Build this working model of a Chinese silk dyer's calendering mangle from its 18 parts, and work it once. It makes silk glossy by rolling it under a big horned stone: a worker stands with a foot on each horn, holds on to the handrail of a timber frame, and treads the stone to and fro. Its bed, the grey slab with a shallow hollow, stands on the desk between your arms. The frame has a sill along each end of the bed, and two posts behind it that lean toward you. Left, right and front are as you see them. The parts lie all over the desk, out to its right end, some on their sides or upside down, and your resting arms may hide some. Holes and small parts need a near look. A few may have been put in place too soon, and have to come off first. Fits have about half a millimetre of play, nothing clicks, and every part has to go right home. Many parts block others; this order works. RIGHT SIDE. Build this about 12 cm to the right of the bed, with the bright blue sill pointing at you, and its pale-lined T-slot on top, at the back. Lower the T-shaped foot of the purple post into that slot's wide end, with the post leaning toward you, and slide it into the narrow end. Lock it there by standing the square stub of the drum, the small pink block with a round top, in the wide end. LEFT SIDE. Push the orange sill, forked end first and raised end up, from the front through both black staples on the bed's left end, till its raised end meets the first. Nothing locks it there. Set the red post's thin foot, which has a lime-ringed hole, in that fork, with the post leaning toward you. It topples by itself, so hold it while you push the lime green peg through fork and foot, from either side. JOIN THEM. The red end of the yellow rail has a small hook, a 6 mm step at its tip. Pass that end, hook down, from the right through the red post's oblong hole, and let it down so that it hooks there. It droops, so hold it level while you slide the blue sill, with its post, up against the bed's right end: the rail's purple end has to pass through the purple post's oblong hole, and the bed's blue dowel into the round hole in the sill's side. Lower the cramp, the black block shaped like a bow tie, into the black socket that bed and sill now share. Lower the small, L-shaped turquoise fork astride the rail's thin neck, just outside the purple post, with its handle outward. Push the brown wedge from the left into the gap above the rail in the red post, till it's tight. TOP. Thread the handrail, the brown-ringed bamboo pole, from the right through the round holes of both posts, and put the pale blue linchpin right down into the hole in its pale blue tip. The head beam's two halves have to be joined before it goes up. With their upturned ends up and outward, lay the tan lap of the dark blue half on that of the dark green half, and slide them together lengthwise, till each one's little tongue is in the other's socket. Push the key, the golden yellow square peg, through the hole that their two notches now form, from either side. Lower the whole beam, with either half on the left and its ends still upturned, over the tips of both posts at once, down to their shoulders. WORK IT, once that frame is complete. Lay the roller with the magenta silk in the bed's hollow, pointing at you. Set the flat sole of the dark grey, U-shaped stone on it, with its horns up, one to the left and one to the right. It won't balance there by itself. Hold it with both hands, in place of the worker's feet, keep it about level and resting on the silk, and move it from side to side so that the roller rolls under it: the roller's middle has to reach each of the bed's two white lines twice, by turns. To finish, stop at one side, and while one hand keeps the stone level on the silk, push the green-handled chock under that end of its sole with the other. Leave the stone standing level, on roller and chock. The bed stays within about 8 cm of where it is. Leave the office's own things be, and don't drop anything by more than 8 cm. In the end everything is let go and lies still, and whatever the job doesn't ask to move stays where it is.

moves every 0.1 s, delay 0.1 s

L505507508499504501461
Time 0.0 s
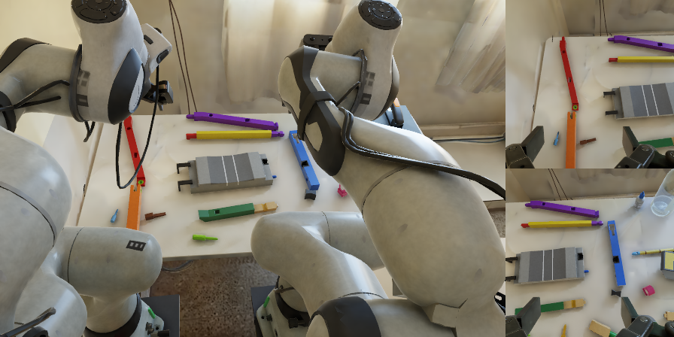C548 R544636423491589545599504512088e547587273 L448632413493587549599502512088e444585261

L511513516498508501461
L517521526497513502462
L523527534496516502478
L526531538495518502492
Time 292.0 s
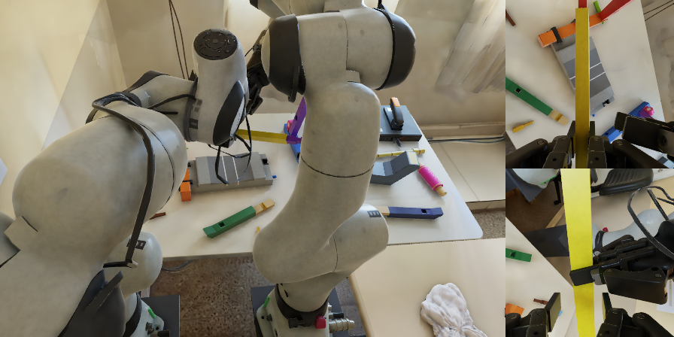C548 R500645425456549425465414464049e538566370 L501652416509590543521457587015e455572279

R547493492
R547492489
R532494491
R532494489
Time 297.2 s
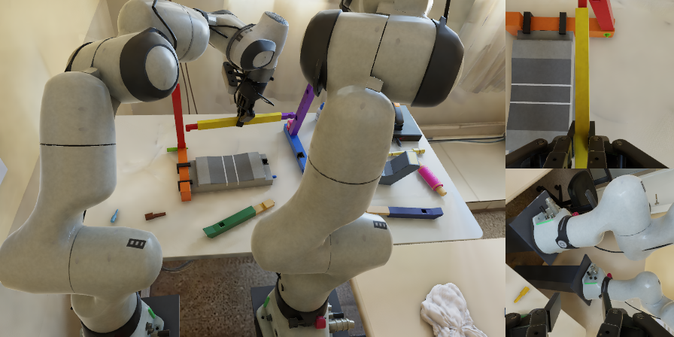C548 R560638409457548424466413465049e550564365 L504692474476597496478499598015e451590386

L500521510501503502490e508513508
L503519508501503502490
L506517507
L506516506
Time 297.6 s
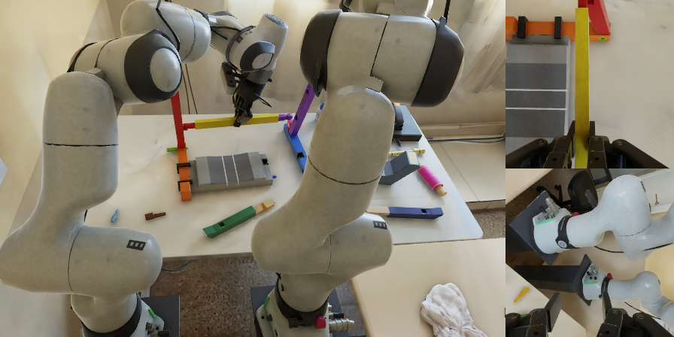C548 R560638409457548424466413465049e550564365 L502693475474596497479498598015e452590386

L505516506
L504516506
L503513506
L502508504
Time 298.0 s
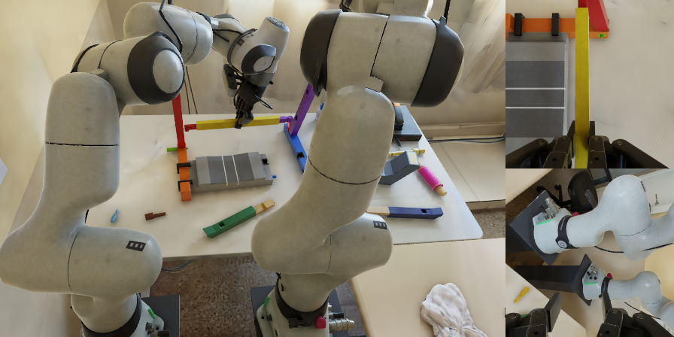C548 R560638409457548424466413465049e550564365 L503696476474596497481498598015e453592387

L501503503
L501498501
L500496500
L500496499
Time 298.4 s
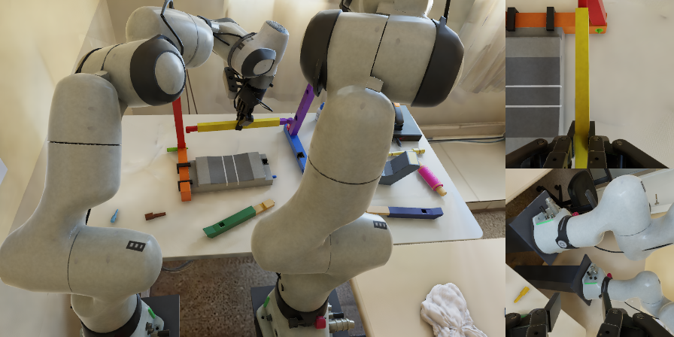C548 R560638409457548424466413465049e550564365 L503698477474597497481498598015e453594389

L499497498
L498498497
L498498497
L498498497
L498498497
L498498497
L498498497
L498498497
L498498497
L498498497
L499499497
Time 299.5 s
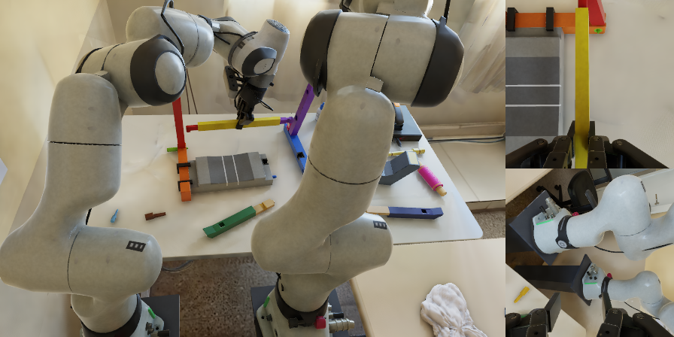C548 R560638409457548424466413465049e550564365 L504698478474596498481497598015e454593388

L499500498
hold
hold
hold
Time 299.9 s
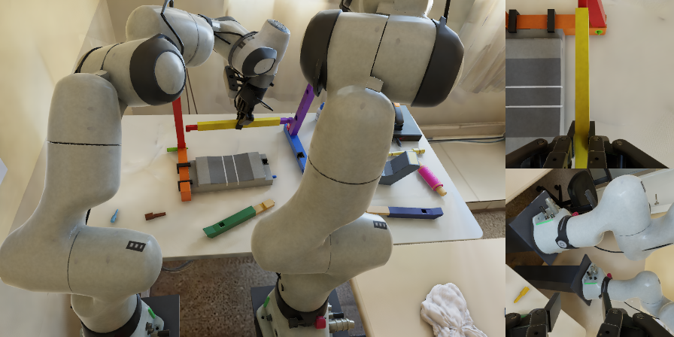C548 R560638409457548423466413465049e550564365 L503697477473596498481497598015e454593388

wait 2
L497500500500500499490
L495500499
L494500498
L495499498500501498490
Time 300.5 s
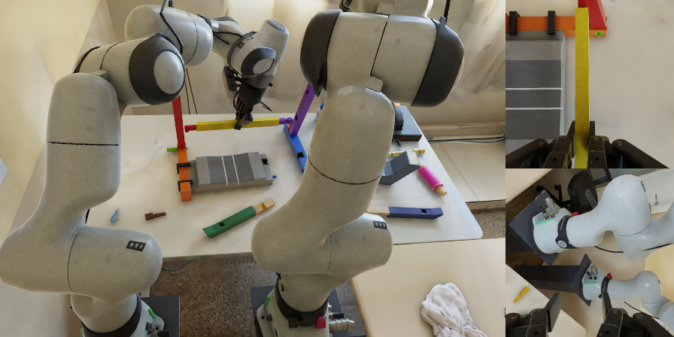C548 R560638409457548424466413465049e550564365 L502697477473596497481498598015e453593388

L498499499
hold
hold
hold
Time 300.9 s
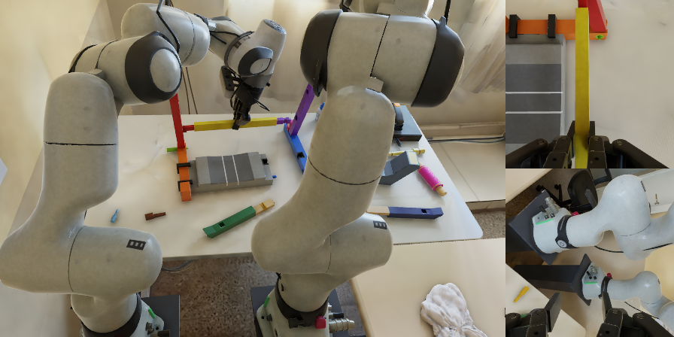C548 R560638409457548424466413465049e550563365 L501697476474596497481497598015e452592387

hold
hold
L500500500
L499500500
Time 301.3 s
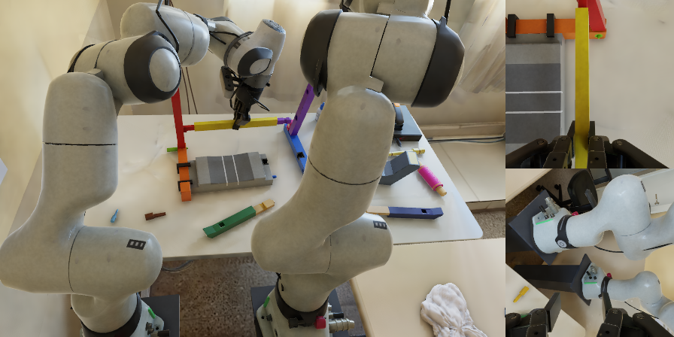C548 R560638408457548424466413465049e550563364 L501697476474597498482497598015e452591387

L496500499
L494501498
L495501497
L494500497
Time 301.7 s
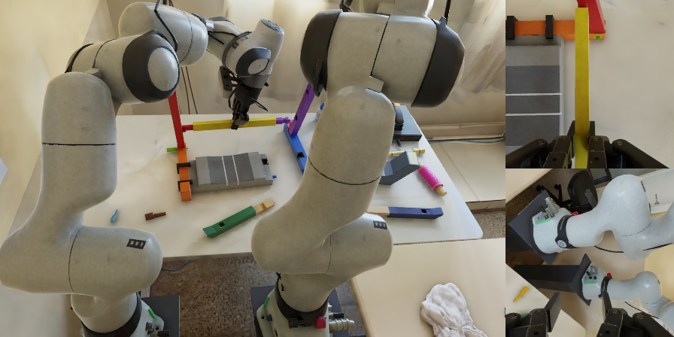C548 R560638408457548424466413465049e550563364 L500697477474597498482497598015e451591387

L492500497
L490500497
L488501496
L485501496
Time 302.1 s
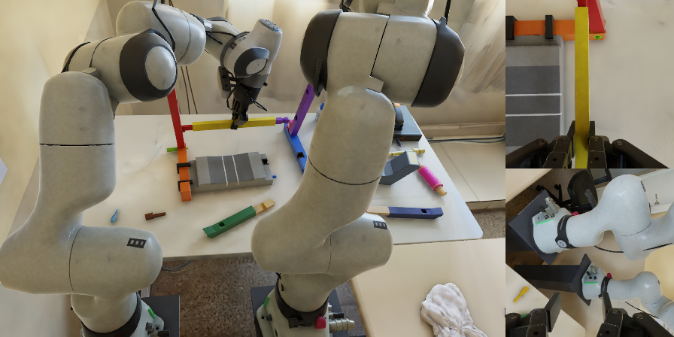C548 R560638408457548424466413465049e550563364 L500697476476597499482497598015e450590386

L484501496
L481501495
L478501495498498502490
L476501495498498502490
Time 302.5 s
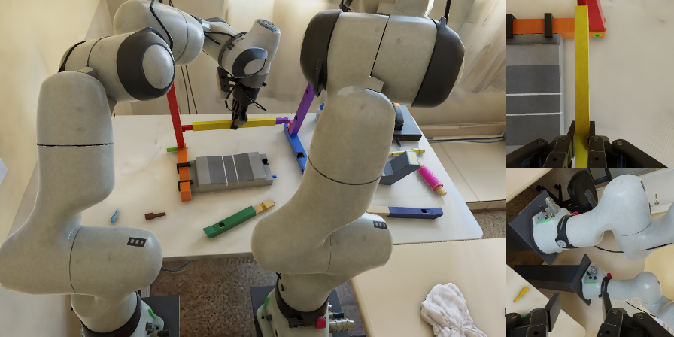C548 R560638408457548424466413465049e550563364 L500697476477597499483497598015e449589386

L474501494498498503490e498492493
L471501493498498504490e497491493
L469501493498498504490
L500500500500500500490
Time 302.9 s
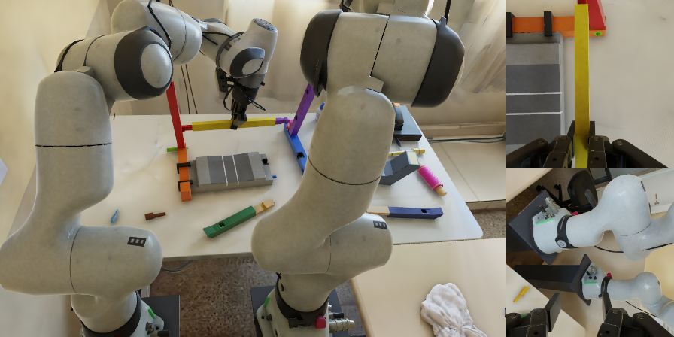C548 R560638409457548424466413465049e550563364 L499697476479598499483497598015e448588385

L500500500500500500490
L507499501
L505500500
L504500500
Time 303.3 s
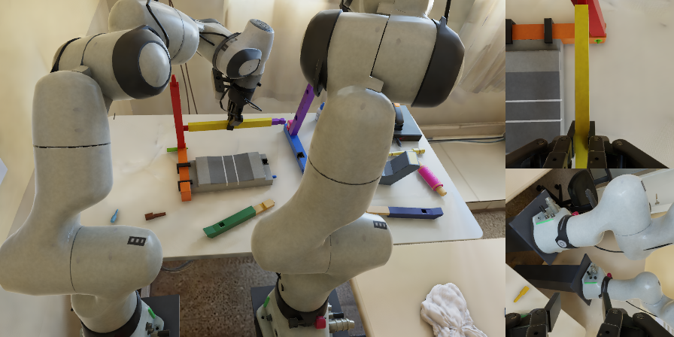C548 R560638409457548424466413464049e550563364 L496697476478598499483497598015e448587385

L504500501
L503499501
L500499501
L496499501
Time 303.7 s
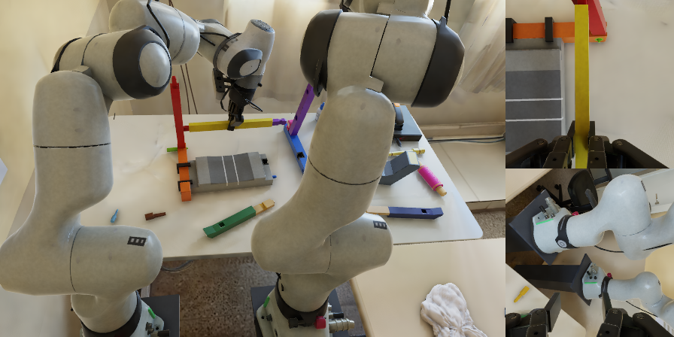C548 R560638409457548424466413465049e550563364 L497697475478598499483497598015e448587385

L492499501499499500490
L492499501
L491499500
L490499500499500499490
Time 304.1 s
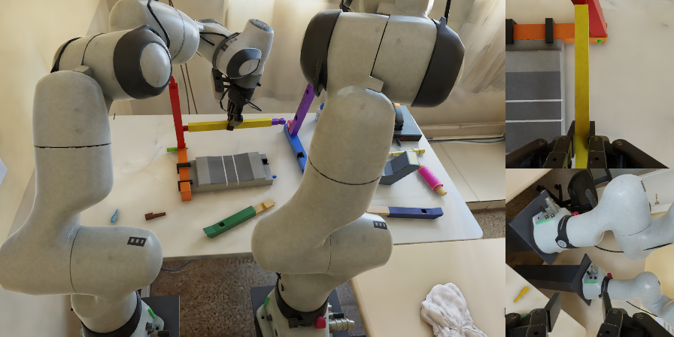C548 R560638409457548424466413465049e550563364 L496697475479598499482498598015e448587384

L491499499
L489499499
L487499498498499499490
L489499498
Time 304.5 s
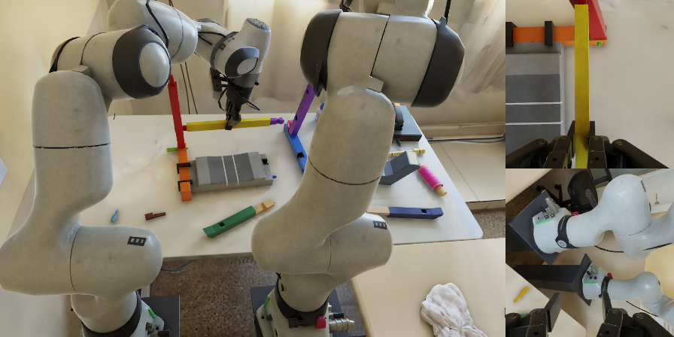C548 R560638409457548424466413465049e550563364 L495697476479598498482498598015e447587384

L491499498
L493500498
L495500498
L495500498
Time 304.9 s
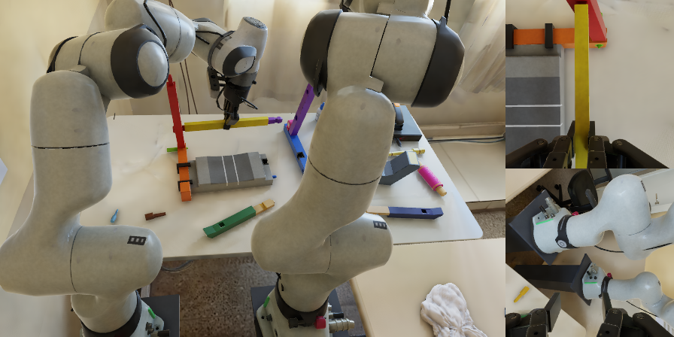C548 R560638409457548424466413465049e550563364 L494697476480598497482499598015e447587384

L495500498
L495500498
L496500498
L498499498
L500499498
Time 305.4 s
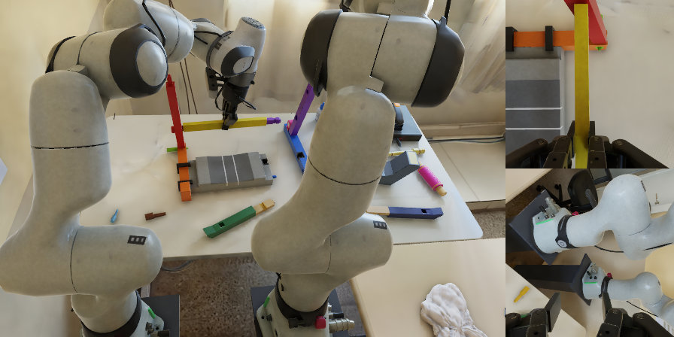C548 R560638409457548424466413465049e550563364 L492697475480598497481500598015e446587384

L501498499
L502499499
hold
hold
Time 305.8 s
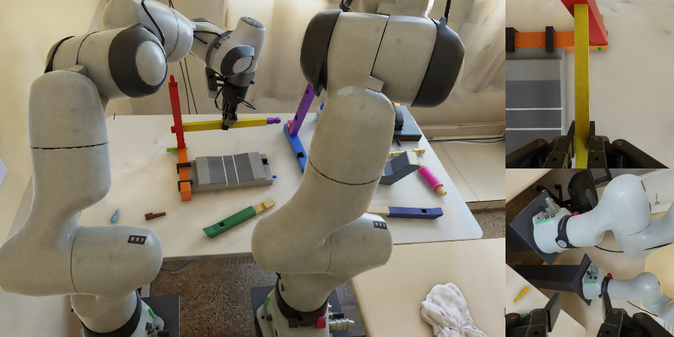C548 R560638409457548424466413465049e550563364 L492697475480598496482500598015e446586384

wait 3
L501501501
L502503501501500500490
L504505501502500499490
L505506502
L504506502
L504506503
L504505503
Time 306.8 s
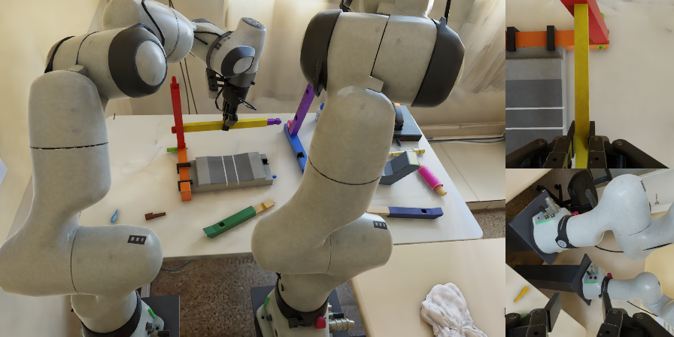C548 R560638409457548424466413465049e550563364 L493697475480598496482500598015e446586384

L503505503
L503505503
L503505503
L503505503
L502504503
L500503502
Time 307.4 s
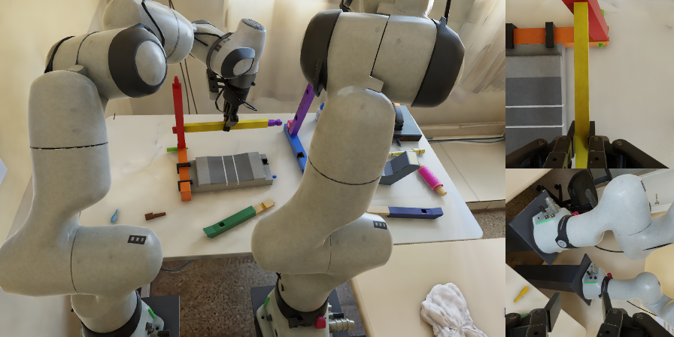C548 R560638409457548424466413465049e550563364 L494698475481598497482500598015e446586384

L499502502
L499501502
L500501502
hold
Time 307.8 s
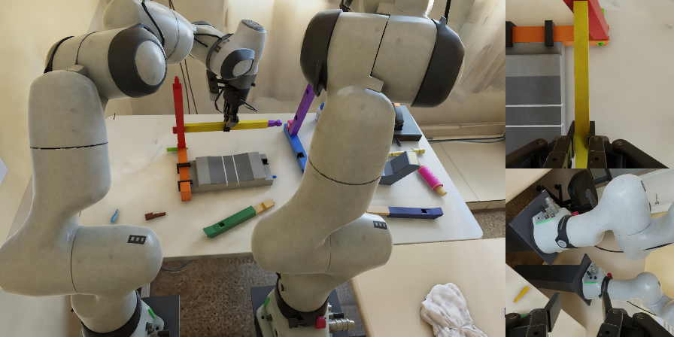C548 R560638409457548424466413465049e550563364 L494699475481598498482499598015e446586384

hold
hold
hold
hold
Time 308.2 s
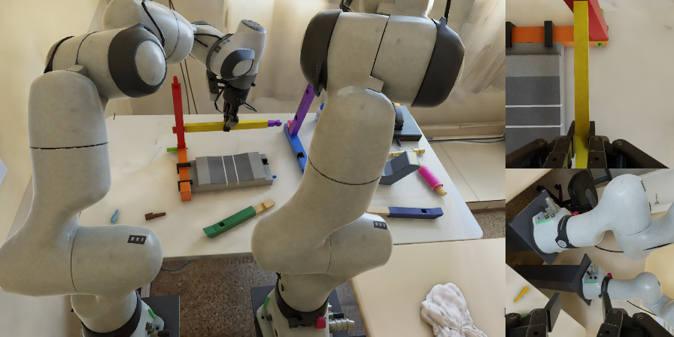C548 R560638409457548424466413465049e550563364 L493699475481598498482498598015e446586384

hold
L498500500
L496499499
L496499499
L496499499500500499490
L497499499
L498500499500500498490
L499500499500500497490
L499500499500500496490
L500500498500500496490
L501499498500500496490
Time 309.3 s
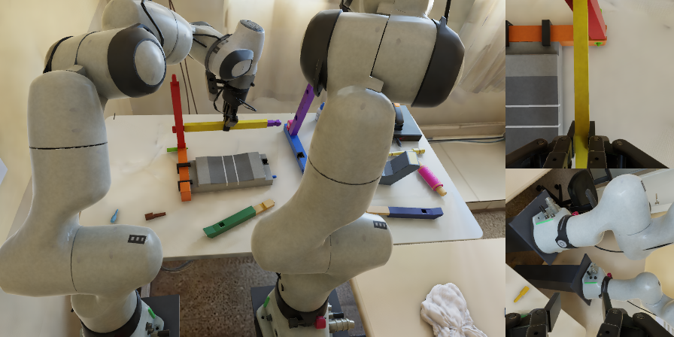C548 R560638409457548424466413465049e550563364 L493699476482598499481498598015e445586384

L501498496500501497490
L501497496499501497490
L501497496
L500496496
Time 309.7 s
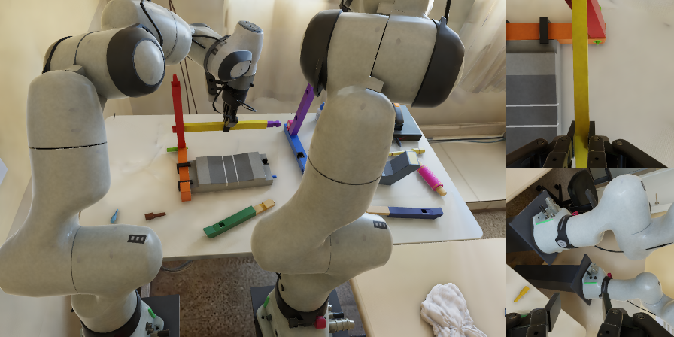C548 R560638409457548424466413465049e550563364 L493700476483599500481497598015e445586384

L500497496
L500497496
L500497496
L500498497
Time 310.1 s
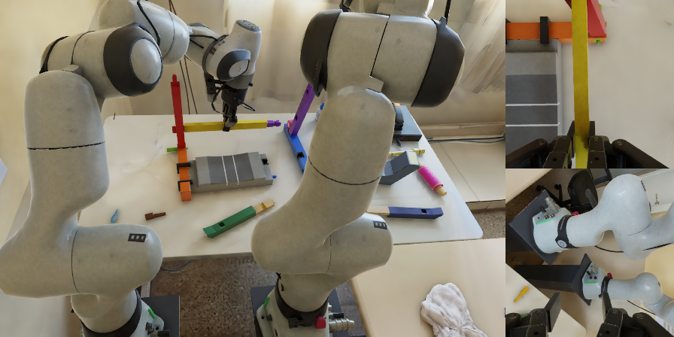C548 R560638409457548424466413465049e550563364 L493699476485599499482498598015e444586384

L500498497
L500499498
hold
hold
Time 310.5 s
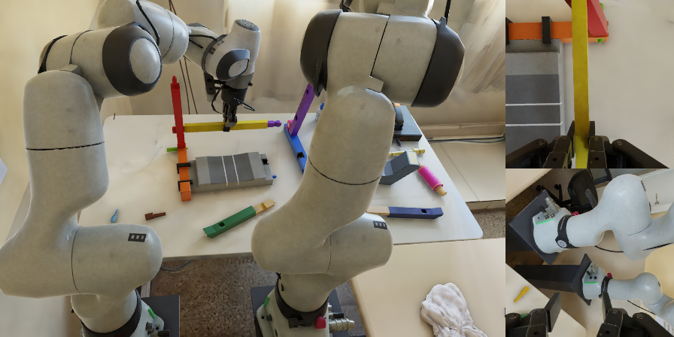C548 R560638409457548424466413465049e550563364 L494699475485599499482499598015e444586383

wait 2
L497499500
L494498499500500499490
L494498499
L494498499
L496498500
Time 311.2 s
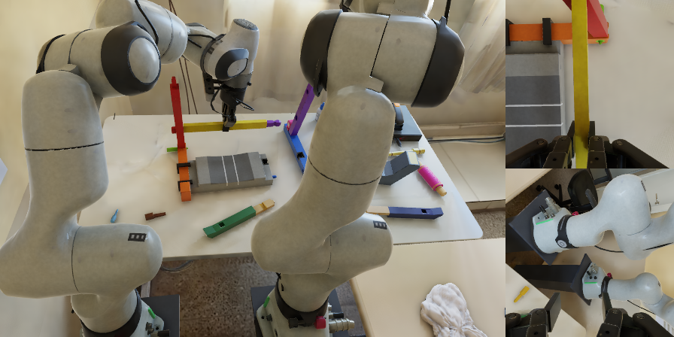C548 R560638409457548424466413465049e550563364 L493698475486599499482499598015e443585383

L499499499
L500499500501500499490
L501500500
L501500500501500498490
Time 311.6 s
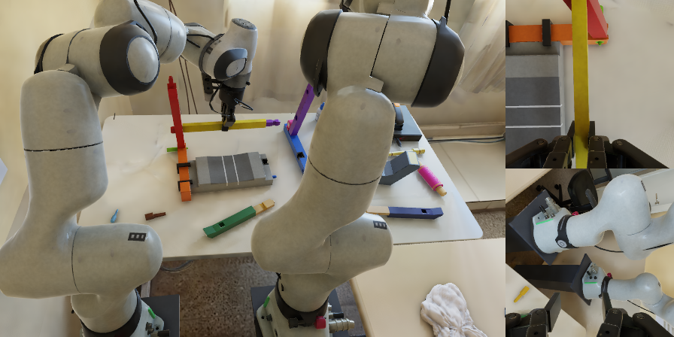C548 R560638409457548424466413465049e550563364 L492698475486599499482499598015e443584382

hold
L501501500500500497490
hold
hold
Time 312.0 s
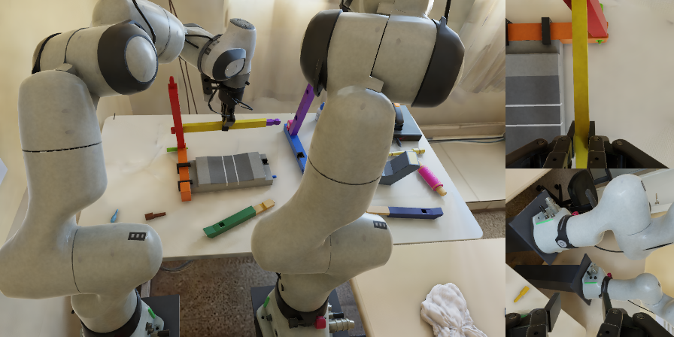C548 R560638409457548424466413465049e550563364 L492698475488599500482498598015e442584382

hold
hold
hold
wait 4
R500502503503498502525
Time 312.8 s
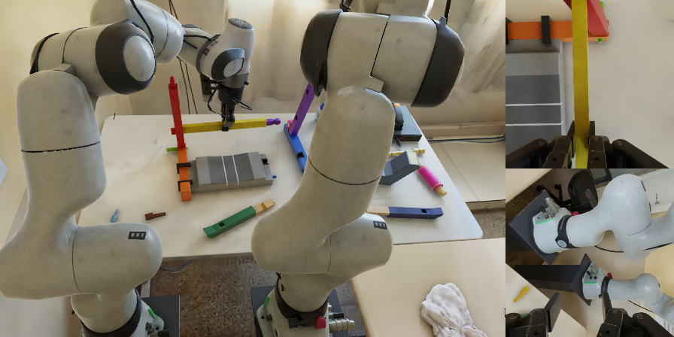C548 R560638409457548424466413465049e550563365 L493698475489599500482499598015e442584382

R501504506507497504525
R501508510513493508524
R502511513517489512511
R503512514520486514500
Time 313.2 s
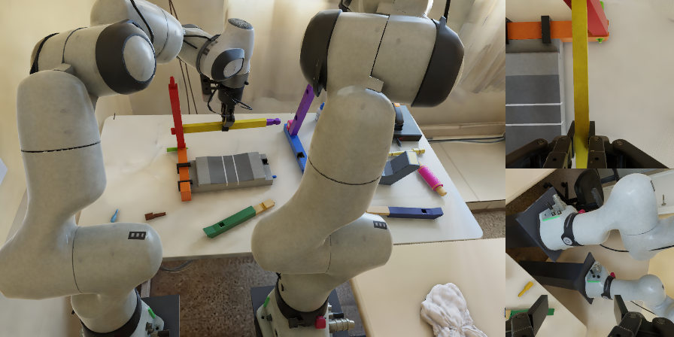C548 R560640411458552426470414458074e550563364 L493698475489599500482499598015e442584382

R502512514522485514500
R502511514522484514500
R503511513522484514500
R503511512522483513500
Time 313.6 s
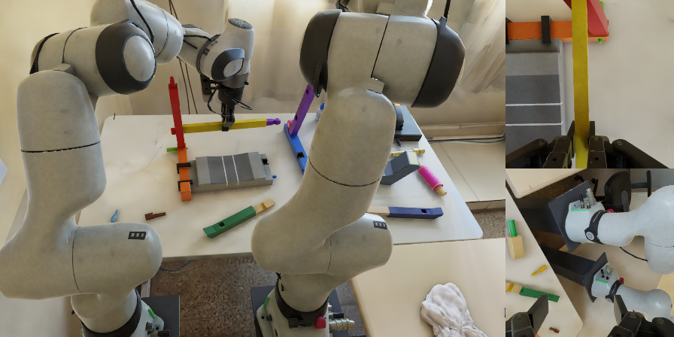C548 R561645417460561431487422439074e550563363 L493698475489599500482499598015e442584382

R504513512522482513500
R505515511522481512500
R506516510521480512500
R507518509521479511500
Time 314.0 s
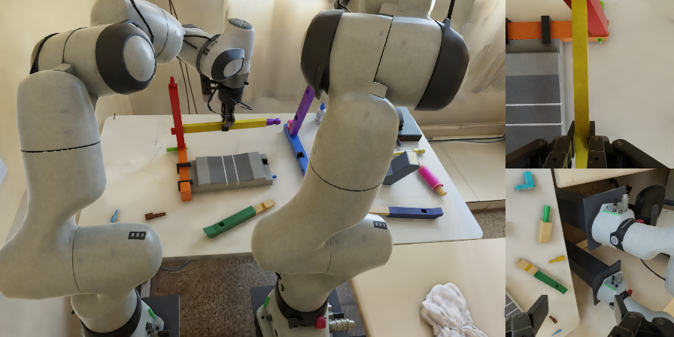C548 R561649422462570439506437423074e550562361 L493698475489599500482499598015e442584382

R509520508520478510500
R510522508520477509500
R512523507520477508500
R514526506519476507500
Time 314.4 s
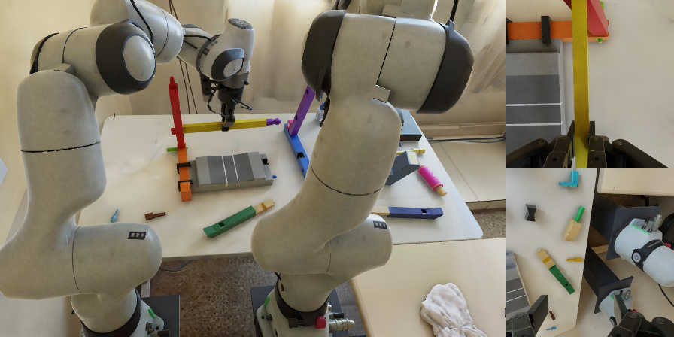C548 R562656427464578448527455415074e550561358 L493698475489599500482499598015e442584382

R516527505519475506500
R518530504519474505500
R520532503518474504500
R520533502518473504500
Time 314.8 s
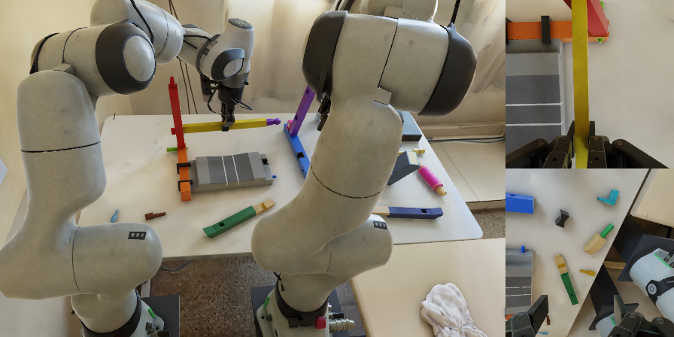C548 R565666432468584457546475415074e550561357 L493698475489599500482499598015e442584382

R521533502518472503500
R521534503517472503500
R521534503517472502500
R520533503516471501500
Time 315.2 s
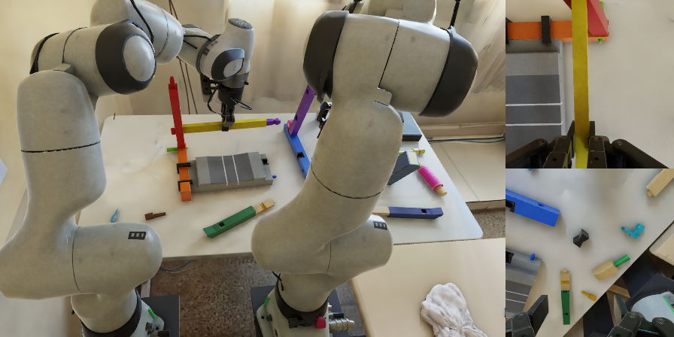C548 R569677435472590467565493424074e550561357 L493698475489599500482499598015e442584382

R519534504516471500500
R516533505515470499500
R513533505514469499500
R509533506513469498500
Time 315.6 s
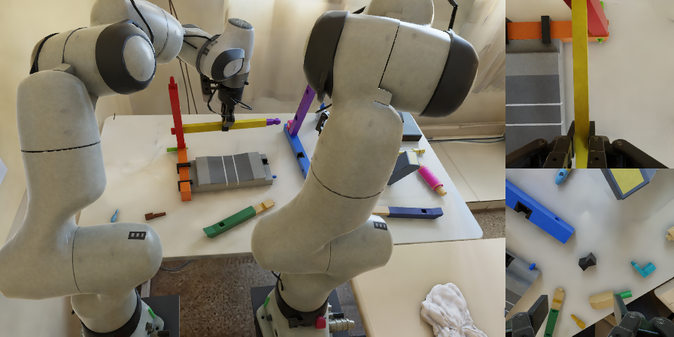C548 R572687438477595478581506441074e550561357 L493698475489599500482499598015e442584382

R507533508512469497500
R503533509511468496500
R501534510510468495500
R497534511510467494500
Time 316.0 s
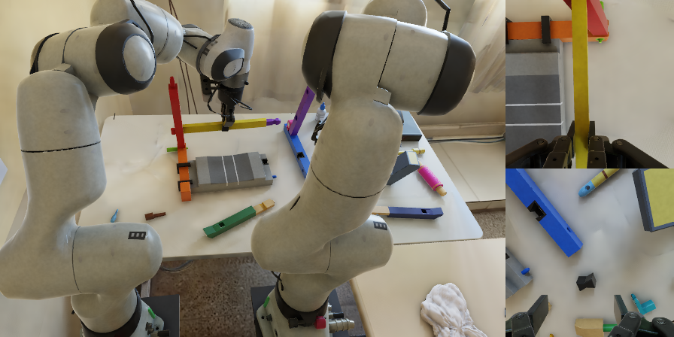C548 R572696441483598487593511464074e549561358 L493698475489599500482499598015e442584382

R495533511509467494500
R497524507505475495500
R497522507504476495500
R498520508504477494500
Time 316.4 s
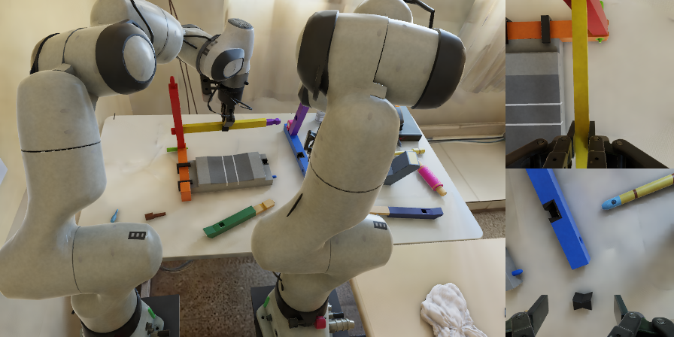C548 R569704444489599493599510487074e548562361 L493698475489599499482499598015e442584382

R498520508505477494500
R499516505503481495500
R500515504502482495500
R501513504501483495500
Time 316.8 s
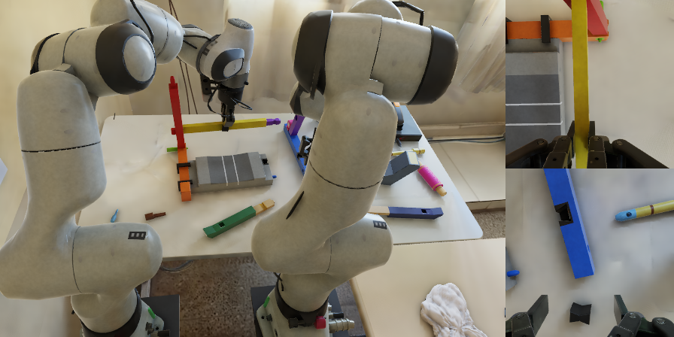C548 R567708446493600497600507501074e547563363 L493698475490599499482499598015e442584382

R501513505501483495500
R500514505501483495500
R500514505501484495500
R500514505501484495500
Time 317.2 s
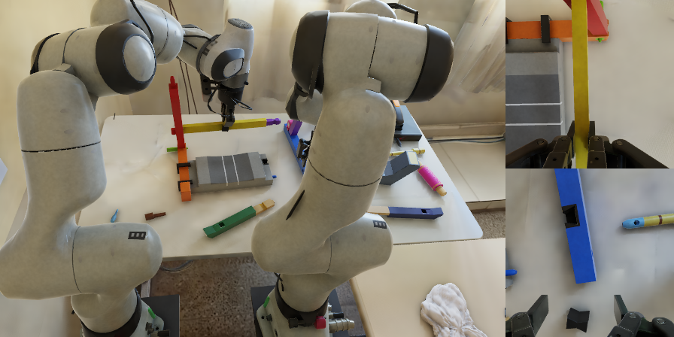C548 R566710447495600499599505510074e546563365 L493698475490599499482499598015e442584382

R501513504500485496500
R502510502500487496500
R504508502499489497500
R504506501499491497500
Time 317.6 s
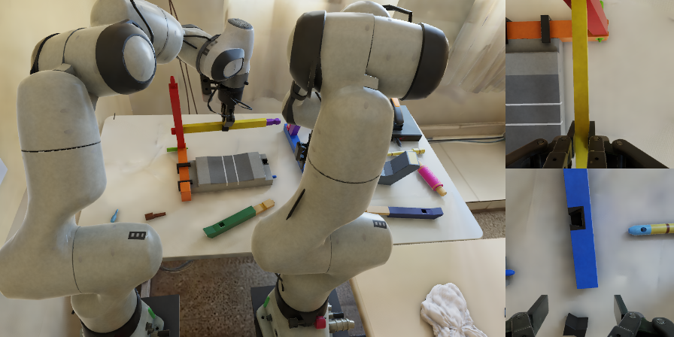C548 R565712448497600500599503516074e546564367 L493698475490599499482499598015e442584382

R504505501499491497500
R504505501499491497500
R504505501499491497500
R503505501499493498500
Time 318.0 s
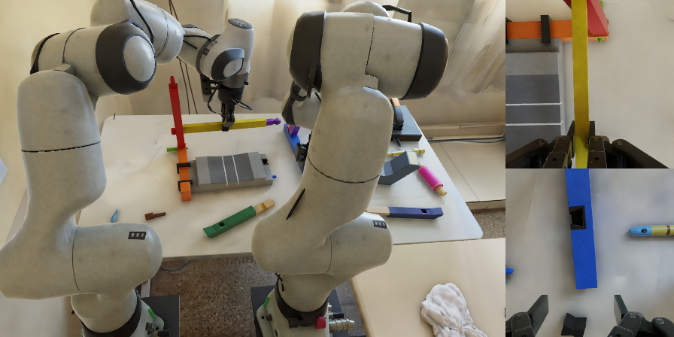C548 R565713448498600500598502519074e546564367 L493698475490599499482499598015e442584382

R503504502499496499500
R503502502
R503500503
R503499503
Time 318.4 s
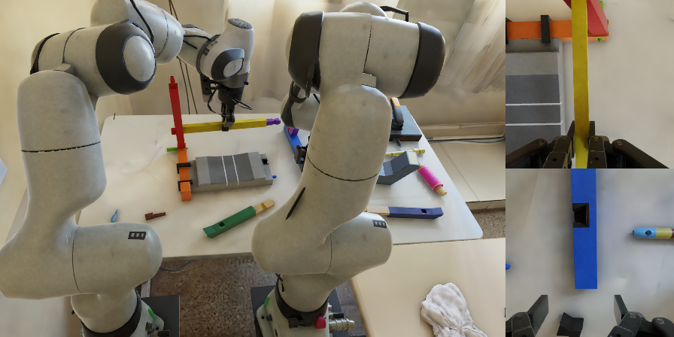C548 R566714447499600499597501523074e546565368 L493698475490599499482499598015e442584382

R501498502
hold
hold
hold
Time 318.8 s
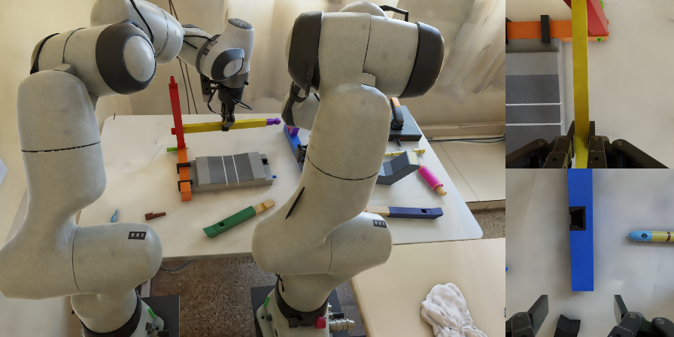C548 R566714448499600500597501524074e546565369 L493698475490599499482499598015e442584382

R499500498
R499500498
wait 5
R500510500
R500519500
R500526501
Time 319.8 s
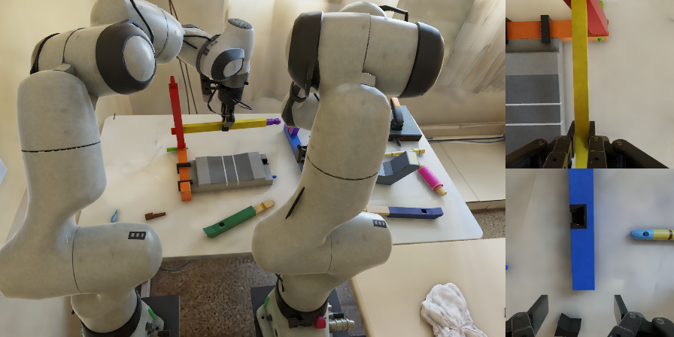C548 R566715448499600499597501524074e545565369 L493698475490599499482499598015e442584382

R500524503
R498523504
R497520506
R497517506503500501500
